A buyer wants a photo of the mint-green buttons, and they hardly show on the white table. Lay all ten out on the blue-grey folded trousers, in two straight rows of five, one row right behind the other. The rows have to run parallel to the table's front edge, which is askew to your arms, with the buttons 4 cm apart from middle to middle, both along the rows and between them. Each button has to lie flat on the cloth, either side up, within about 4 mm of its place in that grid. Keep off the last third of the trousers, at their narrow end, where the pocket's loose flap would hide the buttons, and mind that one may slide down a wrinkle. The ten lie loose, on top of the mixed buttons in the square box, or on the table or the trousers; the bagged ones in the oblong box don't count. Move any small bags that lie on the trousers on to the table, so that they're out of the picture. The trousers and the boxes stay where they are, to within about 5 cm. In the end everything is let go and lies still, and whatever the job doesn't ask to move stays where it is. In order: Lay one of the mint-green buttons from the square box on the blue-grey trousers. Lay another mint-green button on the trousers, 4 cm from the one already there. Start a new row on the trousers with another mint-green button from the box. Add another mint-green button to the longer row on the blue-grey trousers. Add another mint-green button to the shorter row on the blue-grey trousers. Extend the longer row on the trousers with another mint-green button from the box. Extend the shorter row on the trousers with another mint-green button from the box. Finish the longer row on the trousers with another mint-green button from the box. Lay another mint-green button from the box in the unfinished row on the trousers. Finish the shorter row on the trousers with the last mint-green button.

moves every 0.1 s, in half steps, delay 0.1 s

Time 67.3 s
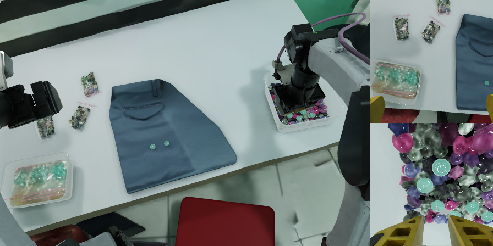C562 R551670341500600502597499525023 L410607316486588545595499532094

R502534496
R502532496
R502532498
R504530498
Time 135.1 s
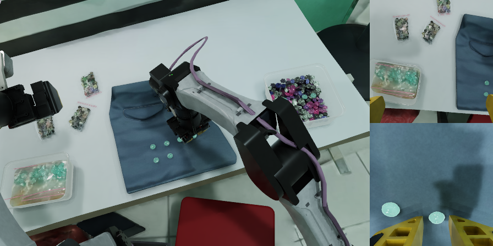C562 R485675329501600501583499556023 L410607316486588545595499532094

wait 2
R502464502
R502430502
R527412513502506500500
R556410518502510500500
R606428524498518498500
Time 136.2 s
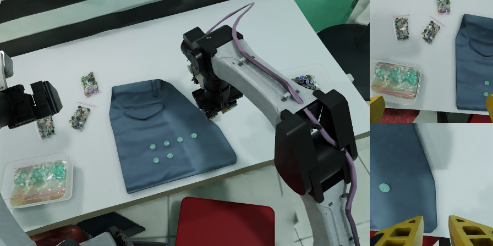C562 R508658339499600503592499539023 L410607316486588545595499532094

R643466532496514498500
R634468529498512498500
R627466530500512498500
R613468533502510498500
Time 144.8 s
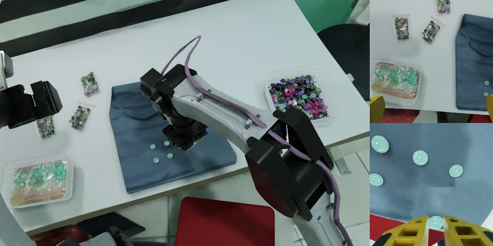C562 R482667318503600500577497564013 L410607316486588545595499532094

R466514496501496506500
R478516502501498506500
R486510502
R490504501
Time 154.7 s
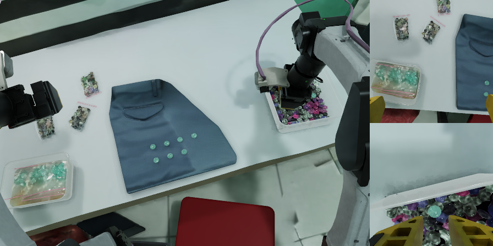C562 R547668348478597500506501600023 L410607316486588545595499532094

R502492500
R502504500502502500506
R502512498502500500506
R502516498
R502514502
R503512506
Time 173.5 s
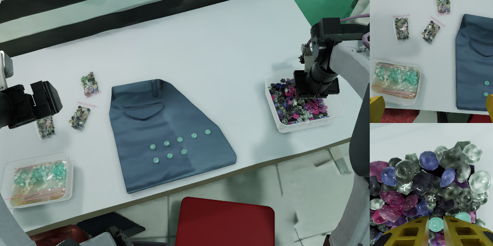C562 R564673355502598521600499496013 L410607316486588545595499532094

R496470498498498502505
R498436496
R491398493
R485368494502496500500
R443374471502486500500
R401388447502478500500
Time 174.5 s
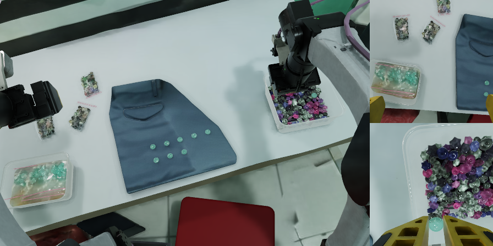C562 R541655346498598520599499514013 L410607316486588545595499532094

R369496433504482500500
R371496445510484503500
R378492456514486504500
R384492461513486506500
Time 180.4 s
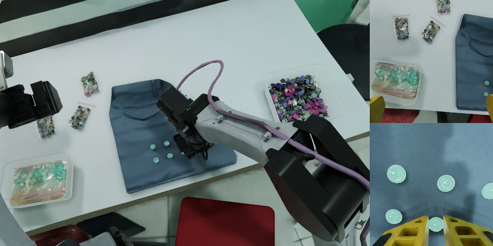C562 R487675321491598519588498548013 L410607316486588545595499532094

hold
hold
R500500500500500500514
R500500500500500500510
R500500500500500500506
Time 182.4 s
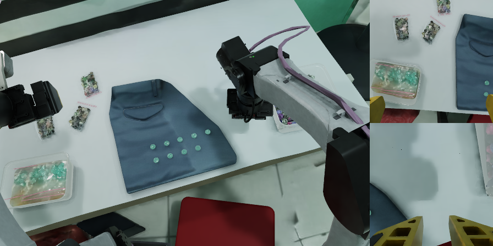C562 R526659338508597521598496482023 L410607316486588545595499532094

R637452554510574499500
R635466549506572499500
R626484544502568498500
R618492539500564498500
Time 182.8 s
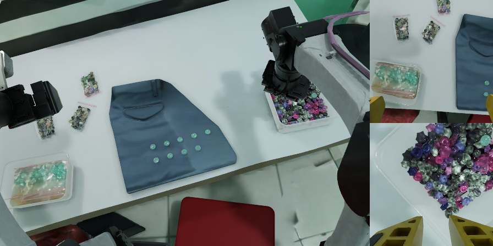C562 R548655349516596521585498447023 L410607316486588545595499532094

R607494534502558498500
R595492531502554498500
R572512520502548498500
R551532514502544498500
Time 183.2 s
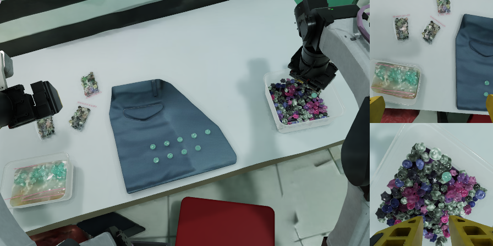C562 R564656355522596517567498426023 L410607316486588545595499532094

R532544504502530498500
R525548507502520498500
R519540506502512498500
R519532510504508498500
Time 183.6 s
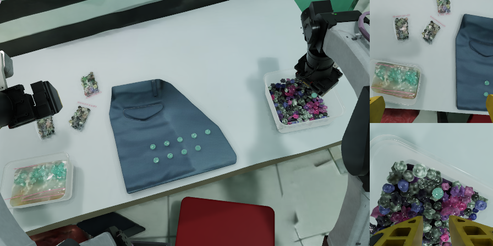C562 R567664355523596513560496420023 L410607316486588545595499532094

R517518508504506498500
R515506506504506498500
R511500505504504498500
R510498501
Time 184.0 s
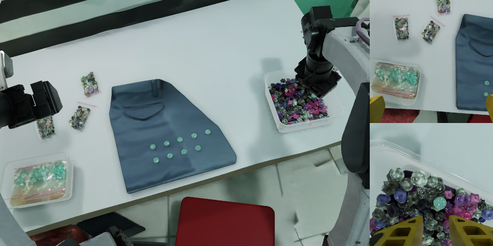C562 R568667356523596514559498419023 L410607316486588545595499532094

R510498499
R510496499
R510496499
R510496497
R510496497
R510496497
R510496497
R510496497
R510496497
R510496497
R510496497
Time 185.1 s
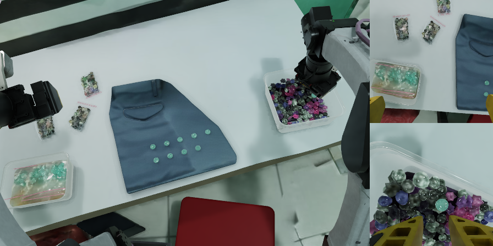C562 R568667357523596515559498419023 L410607316486588545595499532094

R508496497
R506496497
R502496498
R500496498
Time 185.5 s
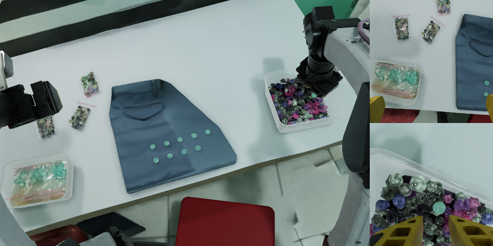C562 R569667356524596515558498418023 L410607316486588545595499532094

R500496498
R500496498
R500496498
R500496498
R500496498
R500496498
R502508498
R504516496
R506522497
R508520503
R507516509
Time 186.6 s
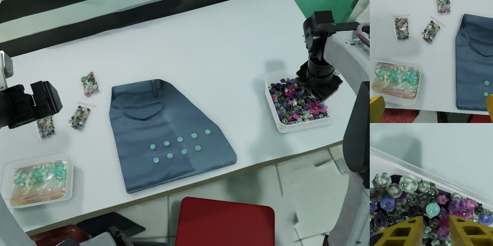C562 R570670354524596512557496418023 L410607316486588545595499532094

R505510511
R503510510
R501512510
R501514508
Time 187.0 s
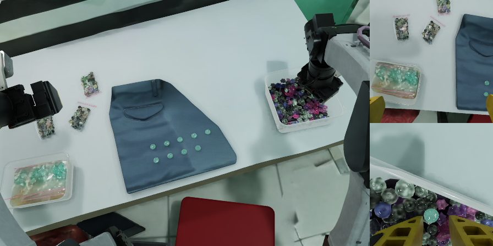C562 R570671355524596513557497418023 L410607316486588545595499532094

R499516508
R499514508
R499514508
R499512508
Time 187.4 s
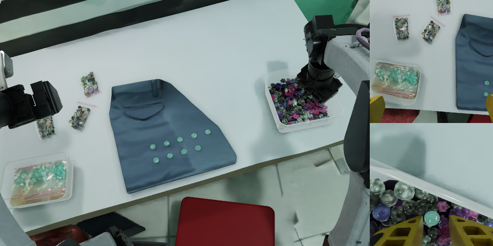C562 R570672355524596514557498418023 L410607316486588545595499532094

R499512506
R499512506
R499512506
R500510504
R500510504
R500510504
R500510504
R500510504
R500510504
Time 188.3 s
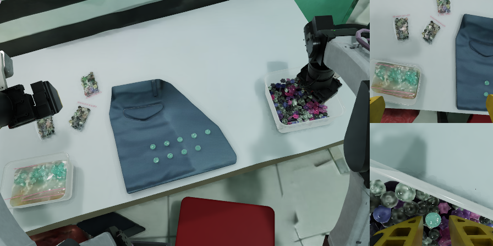C562 R570672355524596514557498418023 L410607316486588545595499532094

R500508504
R500508504
R500508504
R500508504
R500508504
R500508504
R500508502
R500504502
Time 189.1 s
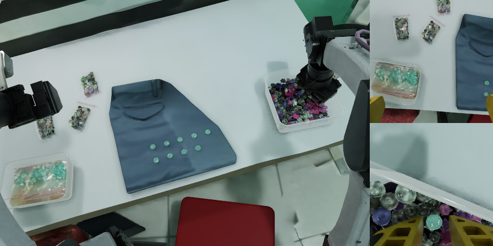C562 R570673356524596514557498418023 L410607316486588545595499532094

hold
hold
R500502502500500500485
R500502502500500500485
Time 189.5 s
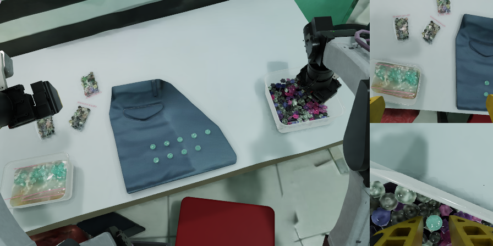C562 R570673356524596515557498418016 L410607316486588545595499532094

R500502500498500500493
hold
hold
hold
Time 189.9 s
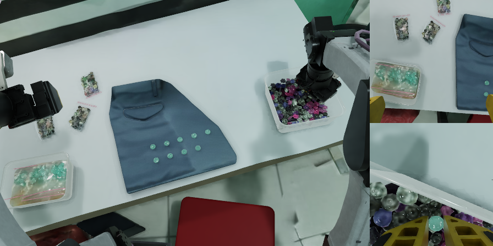C562 R570673356524596515557498418013 L410607316486588545595499532094

R500468500498500500505
R500434500
R487394494500496500500
R475368487500492500500
R428376460498474500500
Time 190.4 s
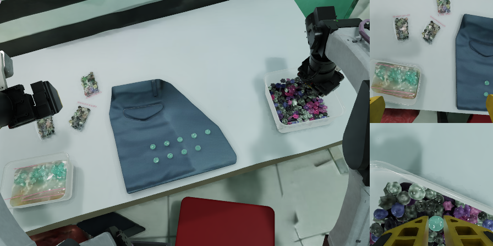C562 R570665358524596514557498418013 L410607316486588545595499532094

R386384439500458500500
R346412420500446500500
R335444413500442500500
R341480412498442502500
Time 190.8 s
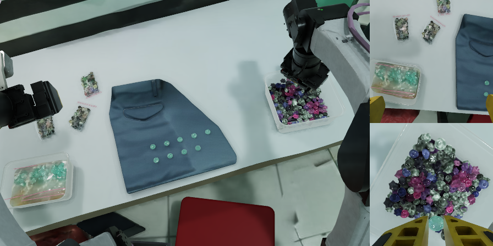C562 R549652349521596520576497435013 L410607316486588545595499532094

R348500419500444502500
R357508432504448504500
R360510442507450507500
R369508451511456509500
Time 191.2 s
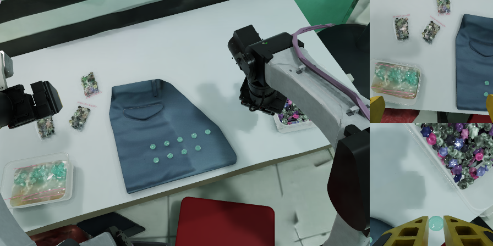C562 R528656337517596520590492458013 L410607316486588545595499532094

R376508456511458509500
R388504461509462511500
R395502466509464511500
R411514470507470511500
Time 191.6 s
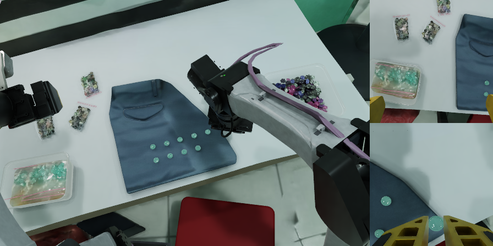C562 R507661328510596526598494482013 L410607316486588545595499532094

R423528469503472508500
R448542478501476506500
R465548488499478506500
R479544494501482506500
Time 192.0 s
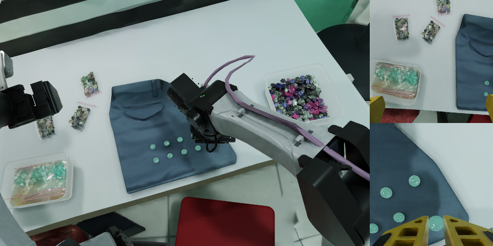C562 R499666324507596528600495494013 L410607316486588545595499532094

R480534498501484508500
R482518500503488508500
R484506502501492508500
R484498498501494508500
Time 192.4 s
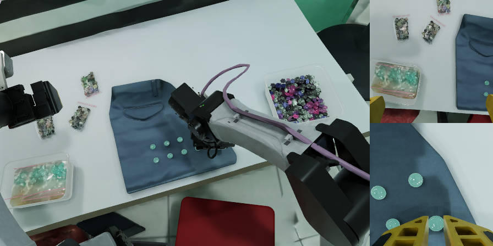C562 R498671324505596528600495501013 L410607316486588545595499532094

R486498496499496508500
R489498495499496506500
R491498495499496506500
R491498493499498506500
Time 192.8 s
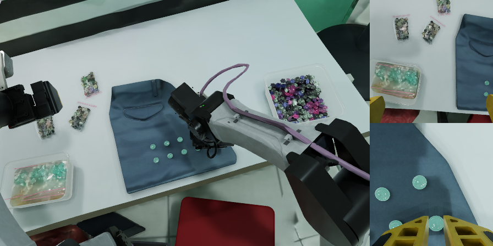C562 R498672324504596529600495502013 L410607316486588545595499532094

R491498493499498506500
R491498493499498506500
R493498493
R493498493
R493498491
R491498491
R491498491
R491496493
R493496493
R493496493
R493496493
R491496493
R491496493
R493496493
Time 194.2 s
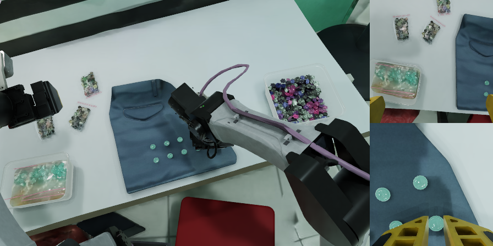C562 R498672324503596529600496502013 L410607316486588545595499532094

R494496495
R494496495
R492494495
R492494495
R492502495
R492508495
R492514495
R492518495
R492520495
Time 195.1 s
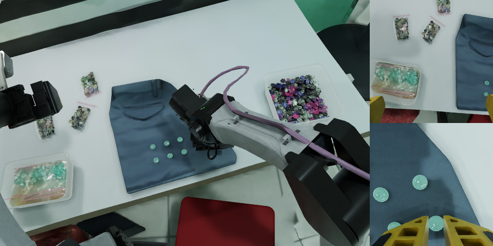C562 R498673324503596529600496502013 L410607316486588545595499532094

R492520495
R491514495
R490508497
R490504497
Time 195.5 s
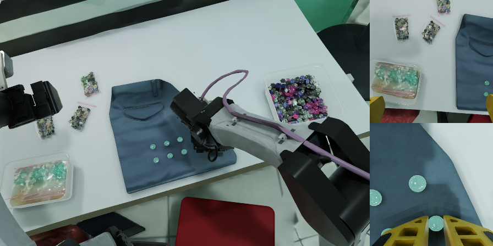C562 R498676324503596529600496502013 L410607316486588545595499532094

R491502495
R492502495
R493502493
R493502493
R493502493
R493502493
R495502493
R495502493
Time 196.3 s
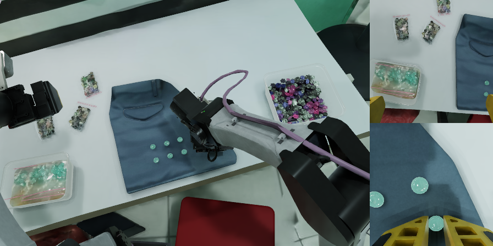C562 R497676324502596529600497502013 L410607316486588545595499532094

R494500495
R494498497
R496498498
R496498498
R496498498
R496498498
R496498498
R496498498
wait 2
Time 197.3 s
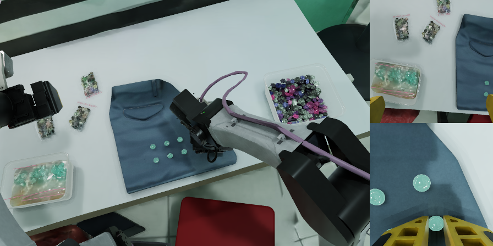C562 R497677324502596528600497503013 L410607316486588545595499532094

hold
hold
R500498500500500500514
R500498500500500500508
hold
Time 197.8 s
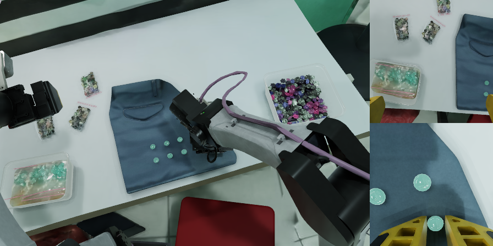C562 R497677324502596528600497503020 L410607316486588545595499532094

hold
hold
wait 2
R500464500
R500430500
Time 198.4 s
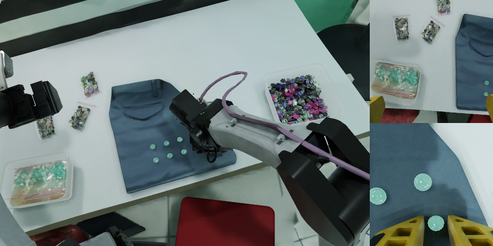C562 R497677324502596528600498503021 L410607316486588545595499532094

R491398493504482500500
R477376487509462505500
R467378474511448505500
R464390466512442503500
